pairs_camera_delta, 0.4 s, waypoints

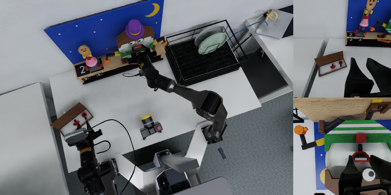R -45 -247 917, -32 -75 57, -94 32 -11, 43. L -280 123 814, -32 -67 67, 94 -34 11, 32. Camera 1080, 0 -28 -96

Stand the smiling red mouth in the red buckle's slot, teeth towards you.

R: position x=+0 y=+3 z=+8 rotation rx=-0.3 ry=+0.2 rz=-0.1 grip=-43 | L: position x=+0 y=+0 z=+0 grip=+1
